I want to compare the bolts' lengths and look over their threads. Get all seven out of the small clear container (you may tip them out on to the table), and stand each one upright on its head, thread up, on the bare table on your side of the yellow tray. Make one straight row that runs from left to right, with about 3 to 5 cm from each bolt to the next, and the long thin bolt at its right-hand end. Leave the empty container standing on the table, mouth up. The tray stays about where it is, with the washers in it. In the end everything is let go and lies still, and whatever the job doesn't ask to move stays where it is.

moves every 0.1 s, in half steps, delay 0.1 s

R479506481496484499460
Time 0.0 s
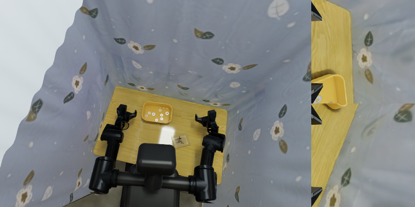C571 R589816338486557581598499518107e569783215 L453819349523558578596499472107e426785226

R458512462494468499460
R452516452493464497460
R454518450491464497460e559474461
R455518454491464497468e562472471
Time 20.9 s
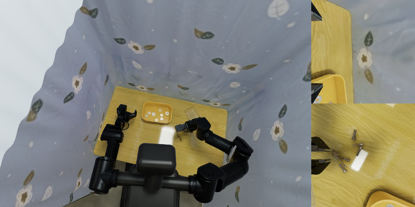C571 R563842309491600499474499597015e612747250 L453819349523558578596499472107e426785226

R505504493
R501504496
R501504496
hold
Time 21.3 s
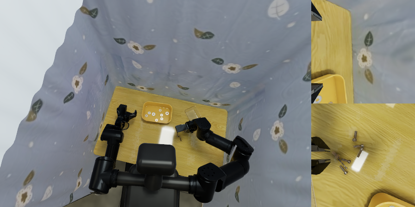C571 R563842309491600498475500597015e612746251 L453819349523558578596499472107e426785226

hold
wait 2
R482498517508492497500
R464498532517484493500
R465498521516440496500
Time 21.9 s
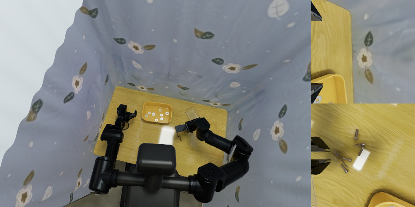C571 R561842312494600504470494595015e612746252 L453819349523558578596499472107e426785226

R484500502507400495500
R513500504507394491500
R516498510507394493500
R509496509507394493500
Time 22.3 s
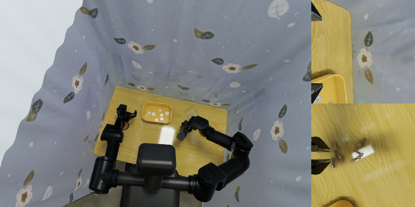C571 R558843311493600505411492545015e611742257 L453819349523558578596499472107e426785226

R506496511507394493500
R488506486509436493500
R474514463509480493500
R464526437506490497500
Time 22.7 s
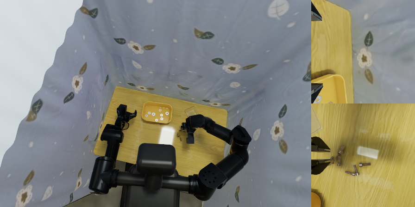C571 R556844308496599510400497497015e609739262 L453819349523558578596499472107e426785226

R476522449504492499500
R487518453502494500500
R496516460504496497500
R498518460504496497500
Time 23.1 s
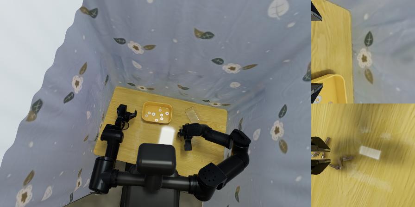C571 R554847301497599513400498493015e611741258 L453819349523558578596499472107e426785226

R497514466502496498500
R498512472
R497510480502498498500
R499508482
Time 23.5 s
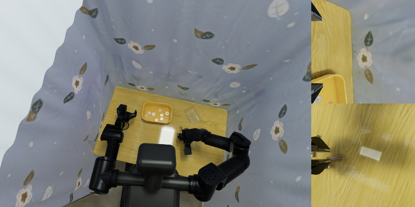C571 R553850296498599515400500491015e612743256 L453819349523558578596499472107e426785226

R499508480502496500500
R499508482
R499508480
R500506488
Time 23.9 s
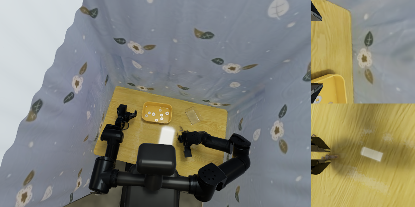C571 R553851293498599516401500490015e612743255 L453819349523558578596499472107e426785226

R501502494
hold
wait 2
R499504492502498500500
R500506488
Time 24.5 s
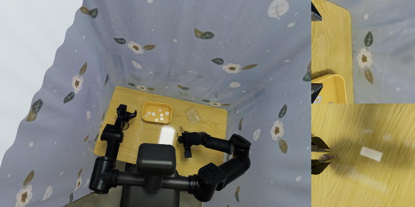C571 R553851293498599517401500489015e612743254 L453819349523558578596499472107e426785226

R500506484500496500500
R499508490
R499512490502496500500
R499510492
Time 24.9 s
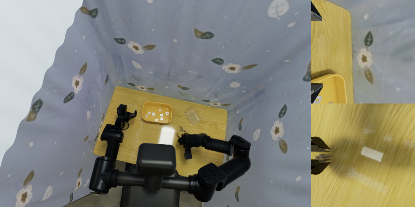C571 R553852291498598518401500487015e612744253 L453819349523558578596499472107e426785226

R499510492
R498510498
R498510500
R498506500
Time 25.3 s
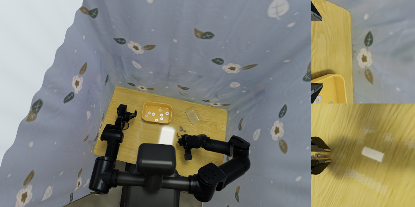C571 R553854290498598518401500486015e612744253 L453819349523558578596499472107e426785226

R500504500
R500506500
R500506500
R498506498
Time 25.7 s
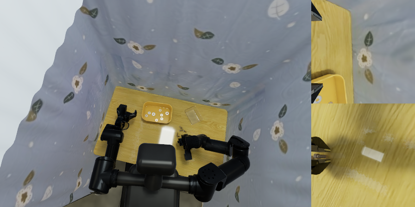C571 R553855290498598518401500486015e612745253 L453819349523558578596499472107e426785226

R498506498
R498506498
R500506500
R498506500
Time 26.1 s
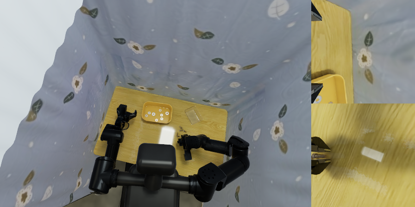C571 R553855290498598518401500486015e612745253 L453819349523558578596499472107e426785226

R498504500
R498504500
R500506500
R500506500
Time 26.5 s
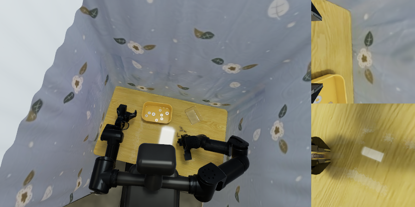C571 R553856290498598518401500486015e611745253 L453819349523558578596499472107e426785226

R500500500
hold
R500498500
hold
R500500500500500500490
R500502500500500500490
R500502500500500500495
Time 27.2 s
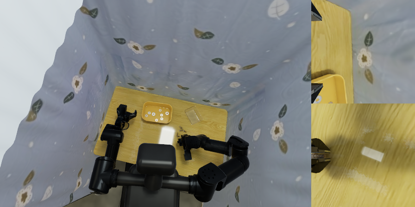C571 R553856290498598518401500486007e611745253 L453819349523558578596499472107e426785226

hold
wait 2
R500486500
R500470500
R480468515504504516500
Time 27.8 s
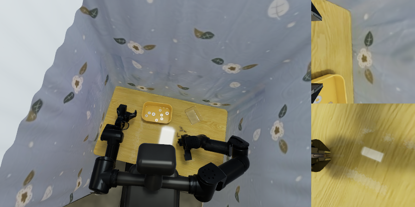C571 R553854289498598518401500486007e612745252 L453819349523558578596499472107e426785226

R462476530511508531500
R449482526511510533500
R438484515507508533500
R456490506503504520500
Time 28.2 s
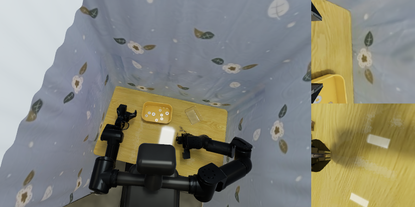C571 R542849295476594525403477491007e614744250 L453819349523558578596499472107e426785226

R456492504503504518500
R434488506506506525500
R439490501503504522500
R437492495501502522500
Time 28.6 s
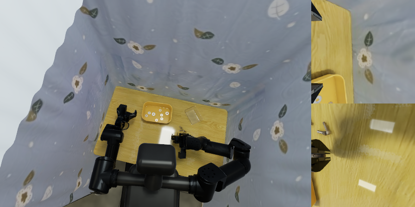C571 R532848296464589528407464494007e612747250 L453819349523558578596499472107e426785226

R429490500504504526500
R431492498504506524500
R430494494502504524500
R426494493502504526500
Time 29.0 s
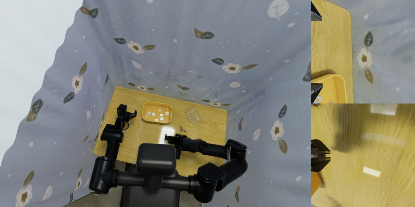C571 R518846296449580532415448495007e609751250 L453819349523558578596499472107e426785226

R428496494502504524500
R426498491500504524500
R424496493500504526500
R428498491502502524500
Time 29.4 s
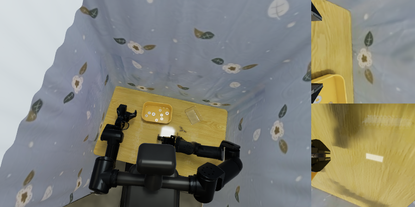C571 R503844295436569535426433497007e604758250 L453819349523558578596499472107e426785226

R430500490500502524500
R426500489500502528500
R436502491500504524500
R440506489498502525500
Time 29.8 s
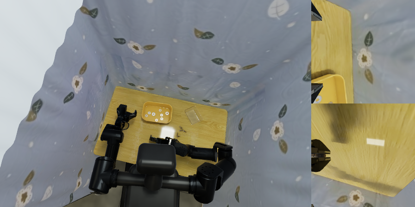C571 R489844293425556536439421498007e597765249 L453819349523558578596499472107e426785226

R440504493500502526500
R451506495499502522500
R473504494460522528500
R492502499422542536500
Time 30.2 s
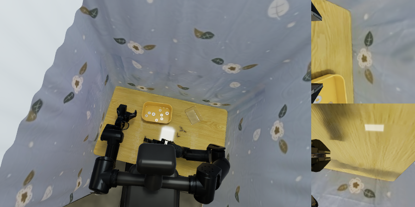C571 R480846292418545536456411513007e591770247 L453819349523558578596499472107e426785226

R498496502413548539500
R500496500413550541500
R502500502413550539500
R502502498413548539500
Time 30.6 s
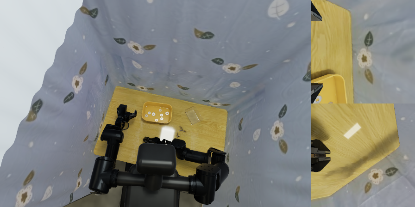C571 R480845292418545536499436577007e589773241 L453819349523558578596499472107e426785226

R500498500413548539500
R498500498411548540500
R484502498450528534500
R469502496490508526500
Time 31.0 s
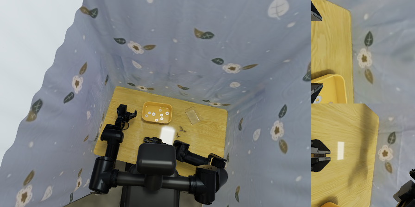C571 R479844292417542536535489593007e587776235 L453819349523558578596499472107e426785226

R473510494499500518500
R477508497498500514500
R486506500499502508500
R488506500499500510500
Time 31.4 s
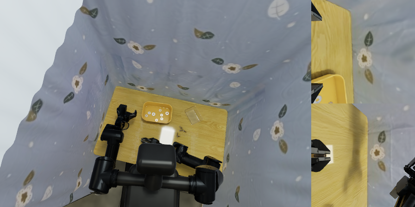C571 R474846291413533536536494593007e580779234 L453819349523558578596499472107e426785226

R488506502498500514500
R490512501498500514500
R488510500498500516500
R490510501498500514500
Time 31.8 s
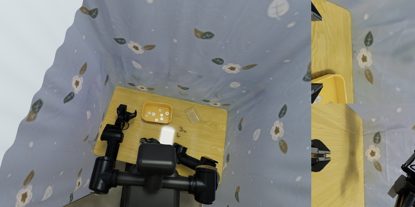C571 R472847291409523535536498593007e575781234 L453819349523558578596499472107e426785226

R494506503499500506500
R498502502
R498498502
hold
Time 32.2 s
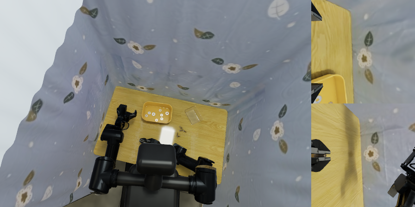C571 R472848291409521535536500593007e571783234 L453819349523558578596499472107e426785226

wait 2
R498500502
R498502502
R500504502
R500504502
R500504502
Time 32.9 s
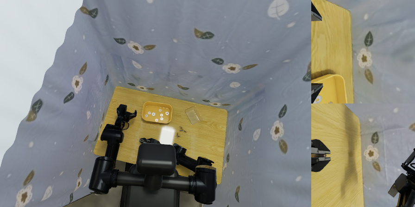C571 R471849291409521535536500593007e570783234 L453819349523558578596499472107e426785226

R500504502
R500504502
R500504502
hold
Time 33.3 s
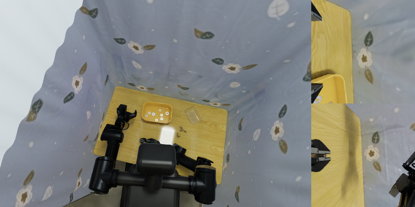C571 R471850291409521535536500593007e569783234 L453819349523558578596499472107e426785226

R500504502
R500504502
R500504500
R500504500
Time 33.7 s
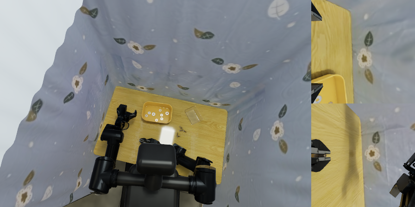C571 R471850291409521535536500593007e568783235 L453819349523558578596499472107e426785226

R502506500
R502508500
R500500500
R500500500500500500500
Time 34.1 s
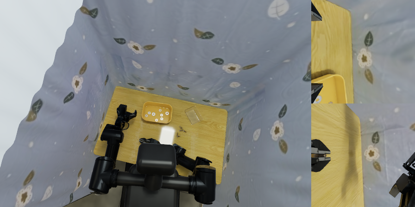C571 R471850291409520535536500593007e567783235 L453819349523558578596499472107e426785226

hold
hold
hold
hold
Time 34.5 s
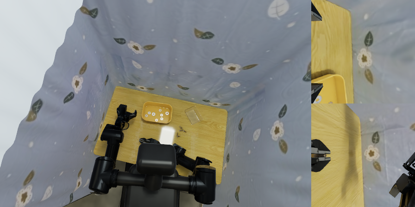C571 R471850291409520535536500593007e567783235 L453819349523558578596499472107e426785226

R500500500500500500508
R500500500500500500508
R504500499500500500506
R506498497
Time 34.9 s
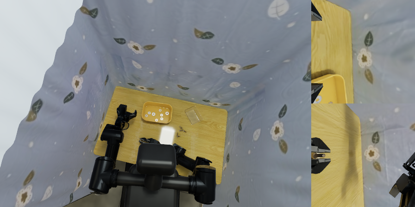C571 R471850291409520535536500593013e569783234 L453819349523558578596499472107e426785226

R523490491
R538482486
R537486488483502494500
R525488494468504489500
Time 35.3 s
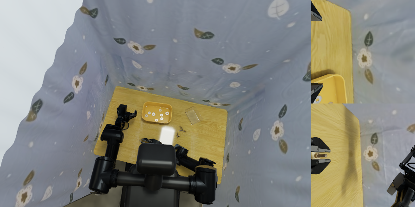C571 R476849290409524535537505593013e575781233 L453819349523558578596499472107e426785226

R520480499466502489500
R527480502468504489500
R535482507468506489500
R540484508468506489500
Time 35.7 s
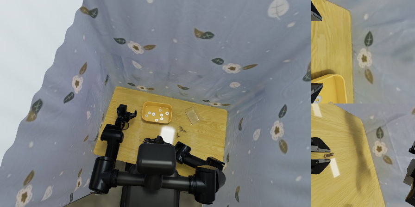C571 R481846289413540529542526587013e587776232 L453819349523558578596499472107e426785226

R546486513470508486500
R549486515469510484500
R553488516469512484500
R557488518471512484500
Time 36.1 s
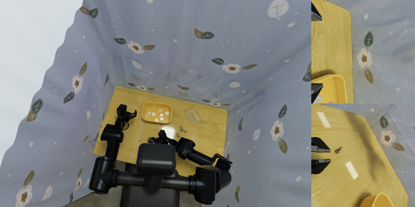C571 R492845291422558522553543573013e595771235 L453819349523558578596499472107e426785226

R561490519471512484500
R564490521471514484500
R566492525473516482500
R566494523475516481500
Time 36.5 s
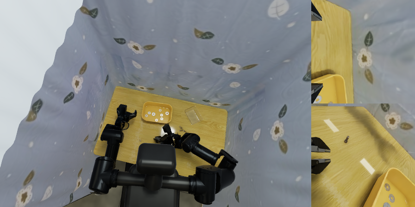C571 R504845293431570516564551557013e599768238 L453819349523558578596499472107e426785226

R566494523475516481500
R568498522475518481500
R571500526475520481500
R568502524475520479500
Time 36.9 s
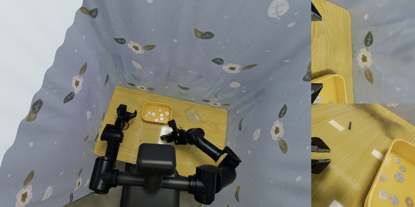C571 R517844296442581509577551537013e600765241 L453819349523558578596499472107e426785226

R566502525479520479500
R560500521479522479500
R557504518479522479500
R553506518479522479500
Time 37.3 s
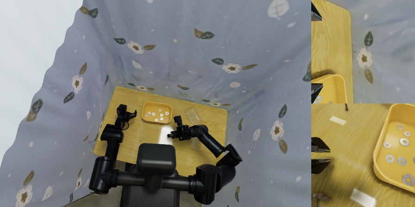C571 R530845299457590502589542516013e600764245 L453819349523558578596499472107e426785226

R551506517481522479500
R545506516483522478500
R526504512490514487500
R520504509492514487500
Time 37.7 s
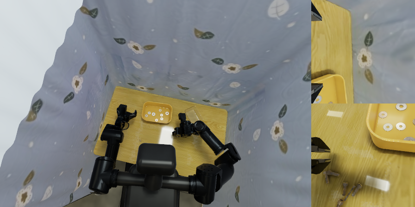C571 R538847301469595496595531498013e598764248 L453819349523558578596499472107e426785226

R523506507487516484500
R519506505490514487500
R515506508492514485500
R513506504492514485500
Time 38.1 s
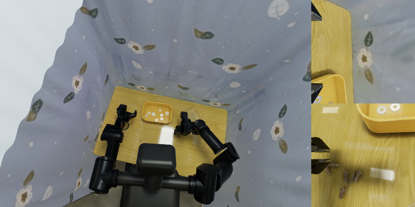C571 R544848303481598491597517483013e596765249 L453819349523558578596499472107e426785226

R509506503492512487500
R508506501495510491500
R506508501492514485500
R508512499489520477500
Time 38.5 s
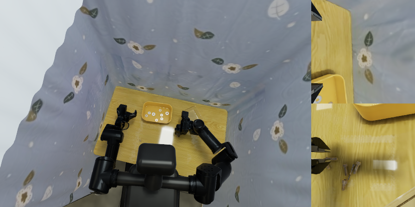C571 R546849303490599487596507474013e595766250 L453819349523558578596499472107e426785226

R498508498492514487500e494498513
R495504497e503492510
R507500503
R504498501
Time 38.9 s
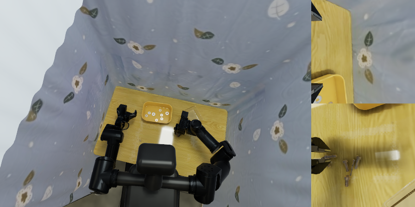C571 R545850303494599484595501468013e593766252 L453819349523558578596499472107e426785226

hold
hold
hold
hold
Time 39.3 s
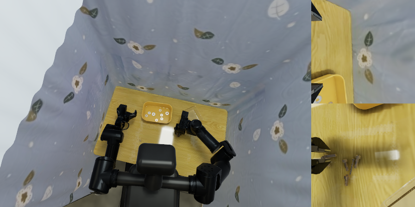C571 R546850303494599484595501468013e593766252 L453819349523558578596499472107e426785226

R501504506500496500500
R501508510500492500500
R499506510500492500500
R499508508500490500500
R499512508502488500500
